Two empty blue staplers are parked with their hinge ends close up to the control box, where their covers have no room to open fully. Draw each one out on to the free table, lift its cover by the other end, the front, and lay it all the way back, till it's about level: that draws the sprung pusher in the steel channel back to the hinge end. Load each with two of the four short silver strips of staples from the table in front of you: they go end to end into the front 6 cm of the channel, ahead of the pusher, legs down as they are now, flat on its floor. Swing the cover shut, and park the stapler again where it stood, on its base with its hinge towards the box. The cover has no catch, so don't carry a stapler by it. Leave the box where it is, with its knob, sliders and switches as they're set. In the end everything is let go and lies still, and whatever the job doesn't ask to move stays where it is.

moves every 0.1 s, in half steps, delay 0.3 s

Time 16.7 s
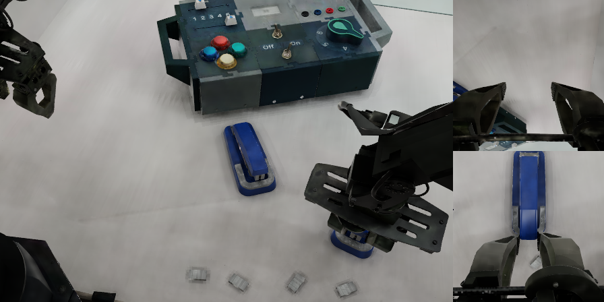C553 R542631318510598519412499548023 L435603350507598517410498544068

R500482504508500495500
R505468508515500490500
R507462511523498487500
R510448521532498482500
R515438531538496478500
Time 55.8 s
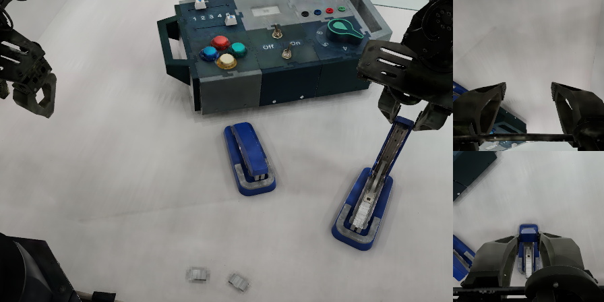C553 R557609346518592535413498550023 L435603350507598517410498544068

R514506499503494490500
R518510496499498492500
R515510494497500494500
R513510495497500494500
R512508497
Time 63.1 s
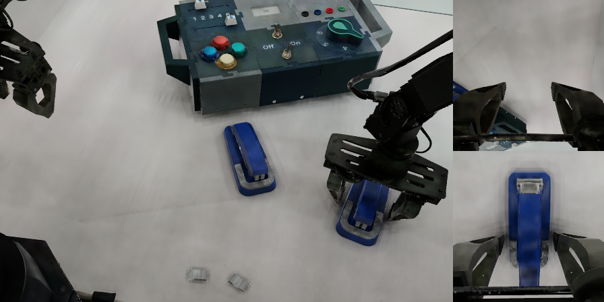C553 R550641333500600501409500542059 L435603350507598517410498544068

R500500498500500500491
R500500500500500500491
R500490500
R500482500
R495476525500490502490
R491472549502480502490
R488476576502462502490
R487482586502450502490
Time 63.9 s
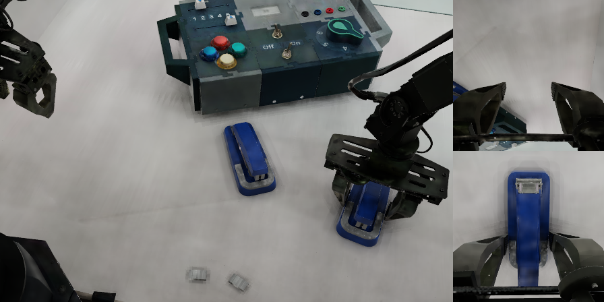C553 R550640333501600499408502540055 L435603350507598517410498544068

R488492592502446502490
R488498594500446500490
R486504592502466500490
R489508586502486502490
R492510559
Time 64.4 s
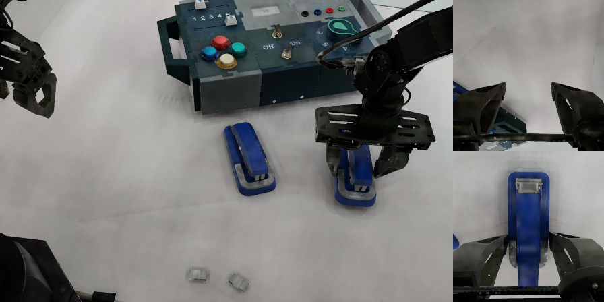C553 R547637350501600500400501502055 L435603350507598517410498544068

R496514535
R498510516
R497502512
R497500510
R499498510
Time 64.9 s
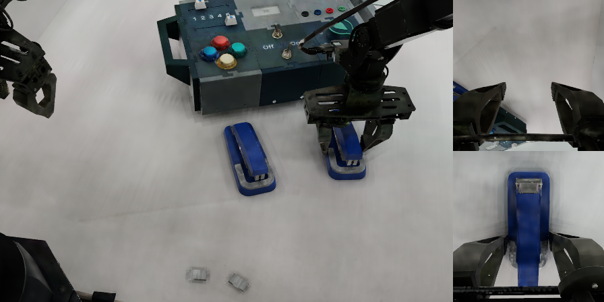C553 R546641360501600500400501496055 L435603350507598517410498544068

R499500508
R499500506
R499500506
R499500508
R499500506
R499500506
R499500508502500500514
R499500506502500500514
R499498506502500502510
R499496506
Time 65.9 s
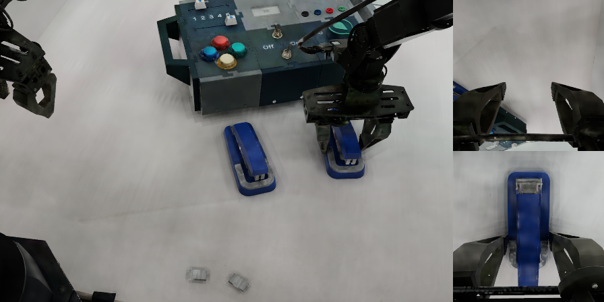C553 R546641361501600500400501495058 L435603350507598517410498544068

R500496504
R500496504
R501496506
R500484504
R498474504
R500440504
R499406508
R497370506502496502500
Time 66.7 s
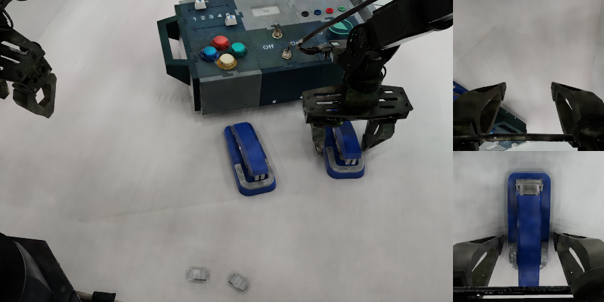C553 R546641361501600500400501495067 L435603350507598517410498544068

R491350509504494502500
R472344499502490502500
R451348493502488502500
R412376483504484502500
R383404474504484502500
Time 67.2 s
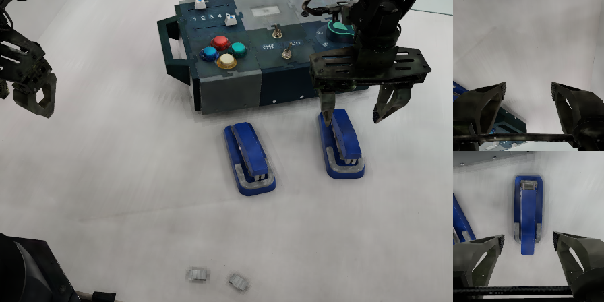C553 R545617361501600499400501494067 L435603350507598517410498544068

R366456468502484502500
R360492469504484502500
R387556474502488500500
R409594478500488500500
R447604490502492500500
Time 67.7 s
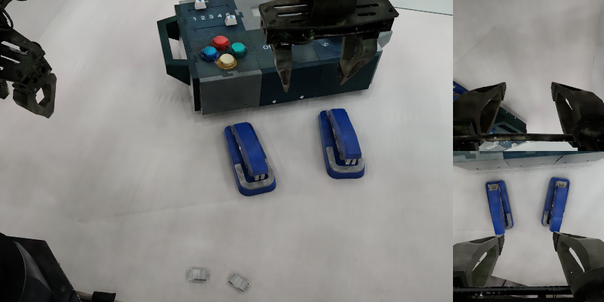C553 R522602356500600500401500483067 L435603350507598517410498544068

R470598497
R486570500
R497552494
R501526494
R499510492
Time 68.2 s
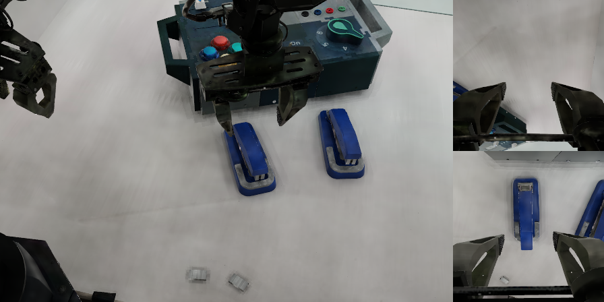C553 R509622354500600501403500477067 L435603350507598517410498544068

R501504490
R501502490
R501500492
R501500490
R501498492
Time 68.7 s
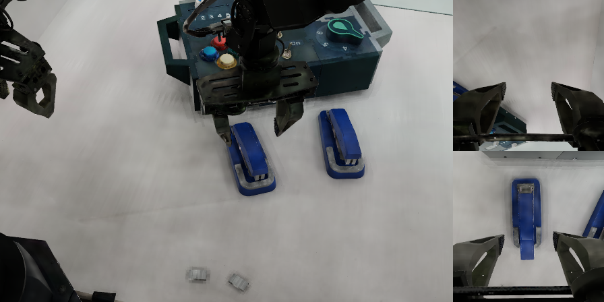C553 R509626354500600501403500477067 L435603350507598517410498544068

R500496498
R500496500
R500496500
hold
hold
R498496502
R500496502
R498496500
R498496502
R498496500
R498496502
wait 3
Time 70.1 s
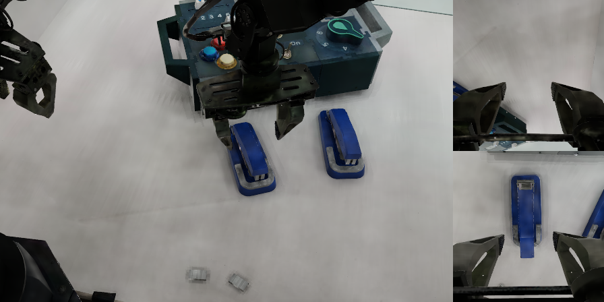C553 R509626353501600501403501477067 L435603350507598517410498544068

R500504500
R500508500
R498522500
R500536498
R502556496
R505574491
R505574491
R505566491
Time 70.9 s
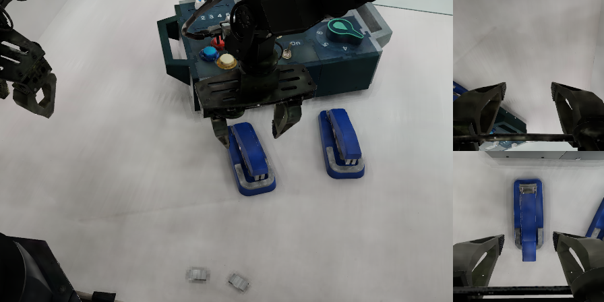C553 R508628354499600503403500477067 L435603350507598517410498544068

R505552491
R507542493
R507532493
R505522493
R507520493
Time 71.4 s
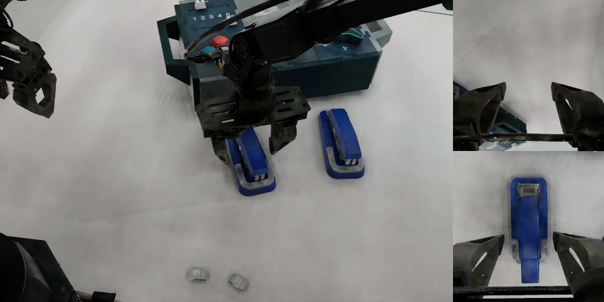C553 R508637354499600502403500477067 L435603350507598517410498544068

R505520493
R505518493
R505518493
R504514496
R504510496
R502504500
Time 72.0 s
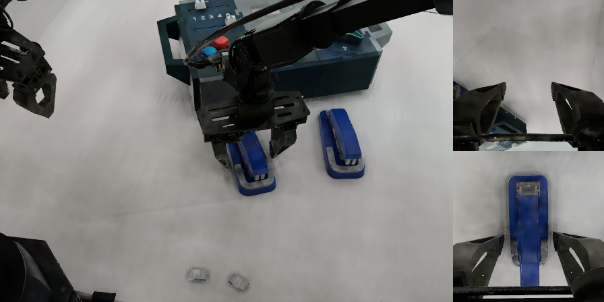C553 R508639353500600502403500477067 L435603350507598517410498544068

hold
hold
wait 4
R502502498498498500477
R500500502500500500477
R500500500500500500487
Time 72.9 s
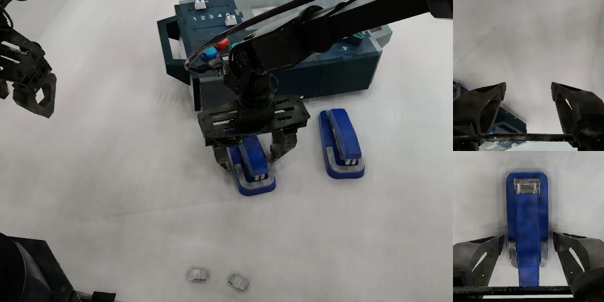C553 R509640353500600501403501477068 L435603350507598517410498544068

R500500500500500500491
R502500500498500500491
R500500502500500500491
R498492500
R500486500
R506478483
R512472464
R520470440502506502490
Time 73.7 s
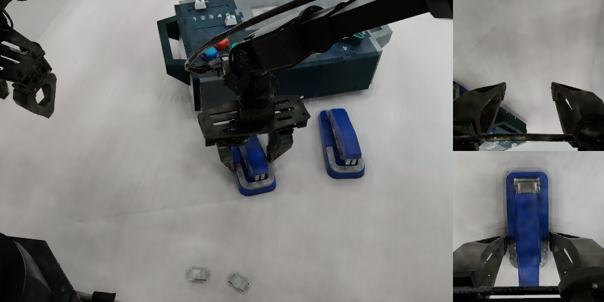C553 R509640353501600501403501477055 L435603350507598517410498544068

R518470424502514504490
R521476413502526504490
R523480413504536504490
R525486415504538504490
R525490417504536504490
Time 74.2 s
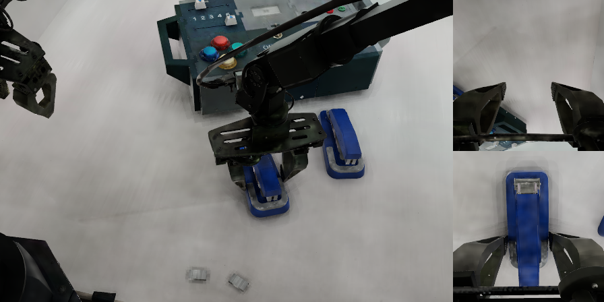C553 R514638339502600499401502486055 L435603350507598517410498544068

R523496429502526504490
R519504438502516502490
R512508462502508502490
R506510481
R502506496
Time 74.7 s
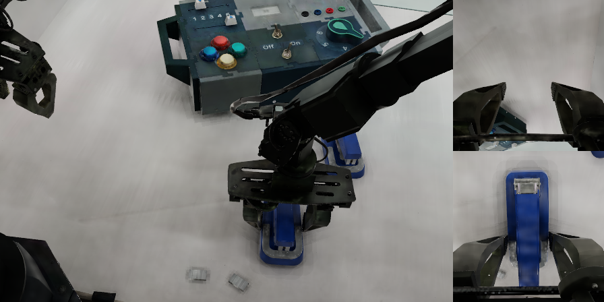C553 R520639322501600500401501511055 L435603350507598517410498544068

R502506498
R504504498
R504504498
R506504495
R506504495
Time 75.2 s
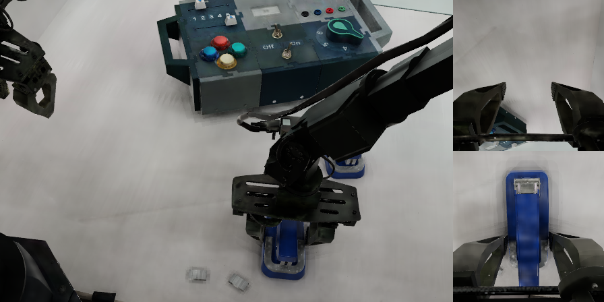C553 R519640320499600501401499512055 L435603350507598517410498544068

R506504495
R504504496
R504502496
hold
hold
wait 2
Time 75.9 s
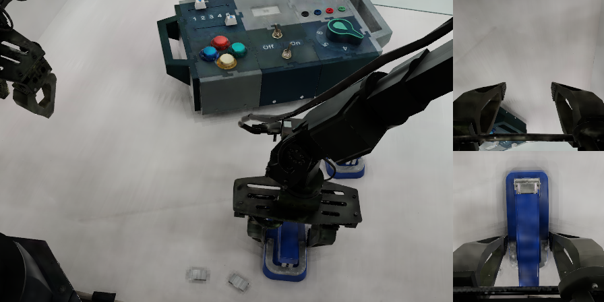C553 R520640319500600501401500512055 L435603350507598517410498544068

R500500500500500500514
R498500502500500500514
R500500500500500500510
hold
hold
hold
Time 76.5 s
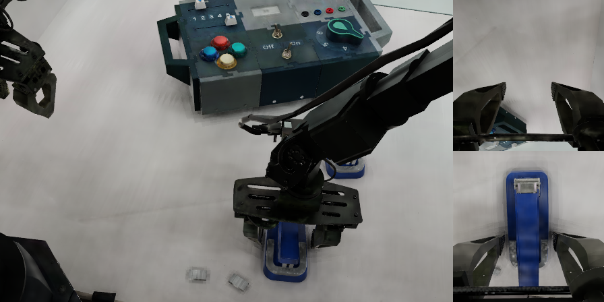C553 R520640319500600501401500512067 L435603350507598517410498544068

hold
R498490502
R500480500
R499464488510500499500
R493450477520498500500
R490454461530494499478
R491466451534492498478
R494480458524492497478
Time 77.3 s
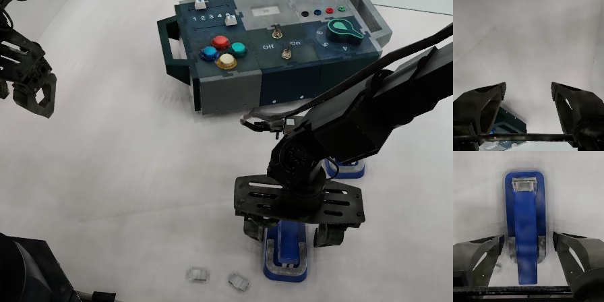C553 R520636318501600505401501514067 L435603350507598517410498544068

R493488471514490499489
R499492488506496499494
R502494498
R504496500
R502496502
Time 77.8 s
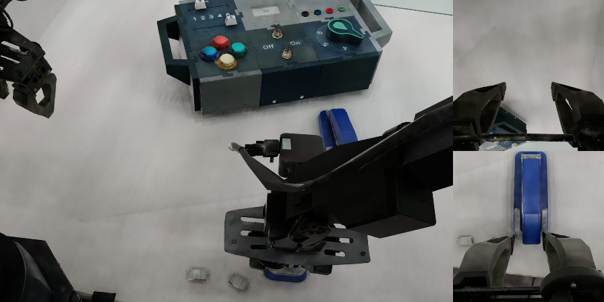C553 R518632309502598520401500510037 L435603350507598517410498544068

R502496502
R502496502
hold
hold
hold
hold
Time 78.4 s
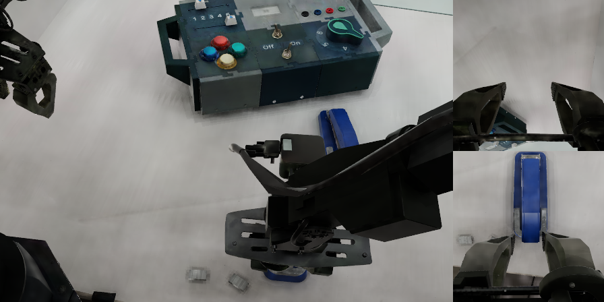C553 R518632309502598521400500510037 L435603350507598517410498544068

R502500498
R504500496
R503500494
hold
R498500498500498500495
R498500498500498500495
R498500498500500500495
R498500500500500500495
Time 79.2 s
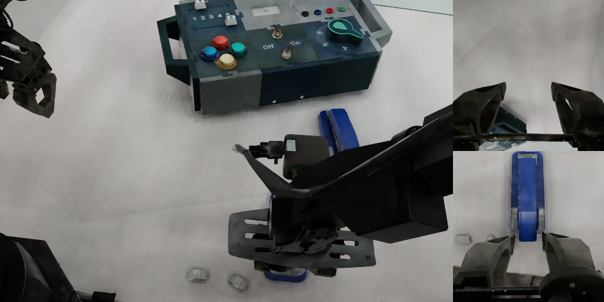C553 R519632309502598521401500510035 L435603350507598517410498544068

R498500498500498500495
R498500500500500500495
R500500500500500500495
R498500500500500500495
R498500502500500500495
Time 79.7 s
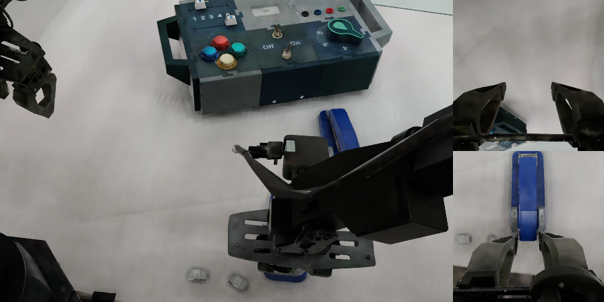C553 R519632309502598521401500510026 L435603350507598517410498544068

R498500500500500500495
R498500502500500500495
R498500502500500500495
R500492502506500499508
R499482506510500499500
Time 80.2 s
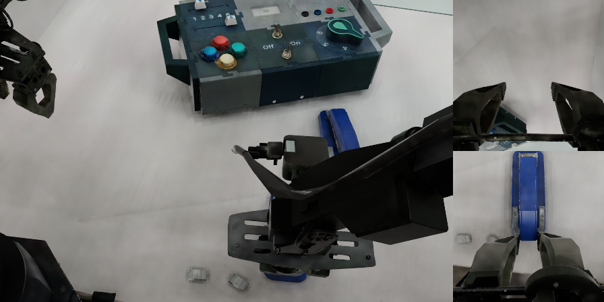C553 R519632309502598521401500510023 L435603350507598517410498544068

R499468508518498500500
R499458512526498499500
R503446524536498496500
R507438531544496493500
R508440539544496495500
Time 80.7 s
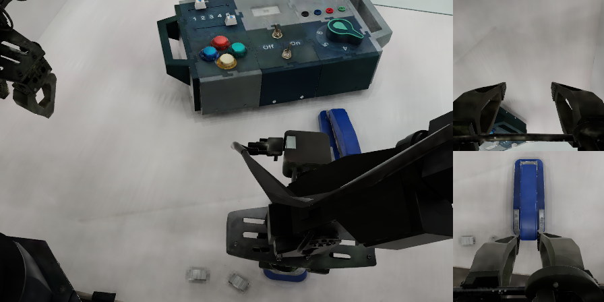C553 R519627310503595530401499511023 L435603350507598517410498544068

R509444543542496496500
R507456546508496497500
R509464543476498501500
R508468551456504507500
R504472554453508509500
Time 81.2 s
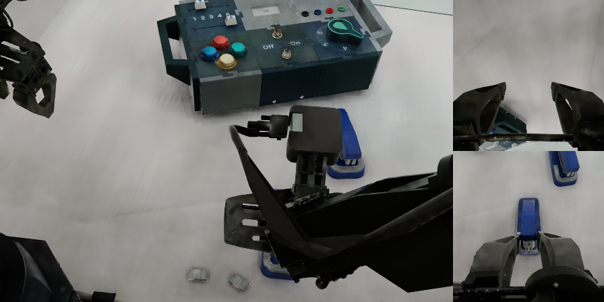C553 R519616317505585553400501508023 L435603350507598517410498544068

R500478552451508509500
R498480553449508510500
R498488555449508510500
R500494556449508508500
R500500558449508508500
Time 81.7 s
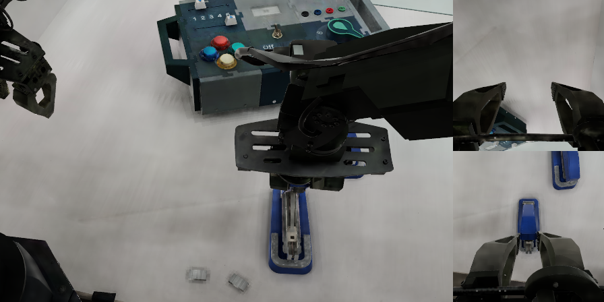C553 R521610327503598520400502507023 L435603350507598517410498544068

R502508556448506506500
R502518560460506504500
R505526564472504503500
R503540568502502500500
R504548570524502499500
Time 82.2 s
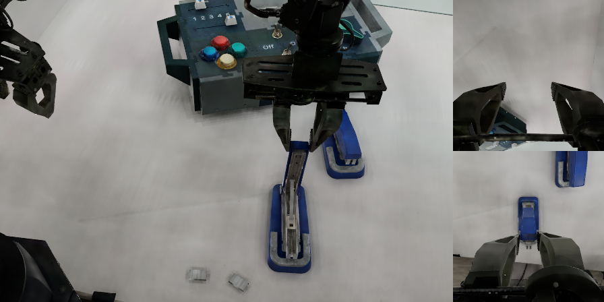C553 R523609340499599483400501509023 L435603350507598517410498544068

R503558566538500498500
R505562562542500496500
R505570548540500496500
R504574540538500496500
R503576528524498497500
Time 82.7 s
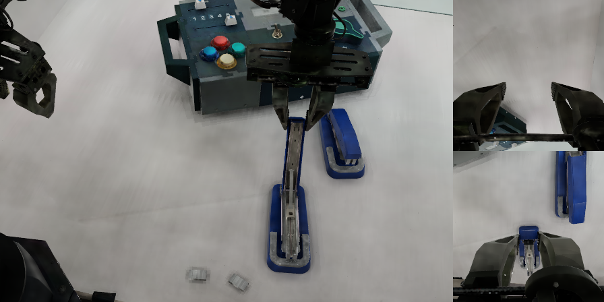C553 R524619355500600498401500510023 L435603350507598517410498544068

R500578518512498499500
R501558508
R502538502
R502518500500500500508
R504508498
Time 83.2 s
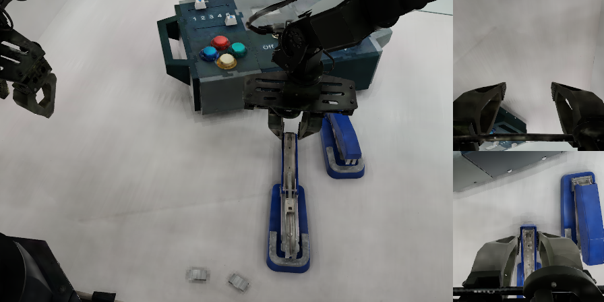C553 R524634361502599514400500510021 L435603350507598517410498544068

R504504500
R502504498500502500508
R502504498
R502504498
R504504498500500500508
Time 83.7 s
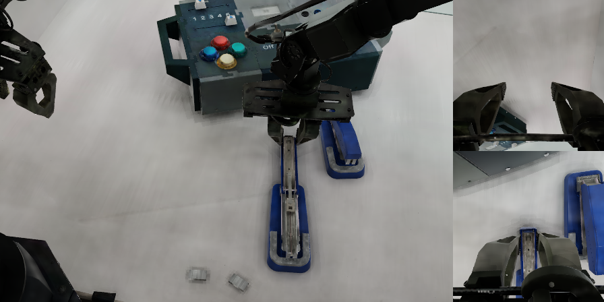C553 R524636361502599514400500510019 L435603350507598517410498544068

hold
hold
R502502498498500500508
hold
hold
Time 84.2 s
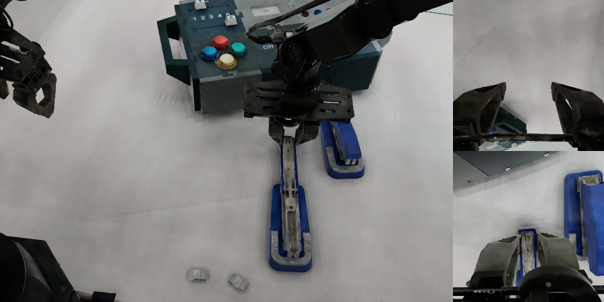C553 R524636361501599515400500510017 L435603350507598517410498544068

R502502500500500500508
hold
hold
R500498500500500500508
R500500500
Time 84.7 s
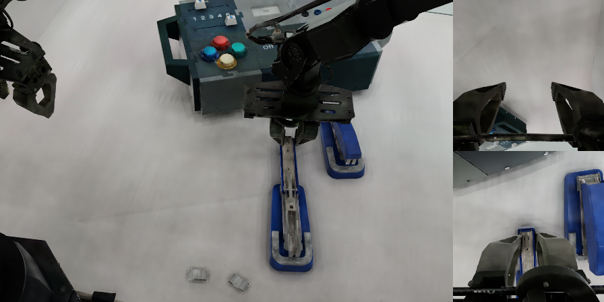C553 R524637360501599515400500510014 L435603350507598517410498544068

hold
R500500500500500500508
hold
hold
R498498502500500500508
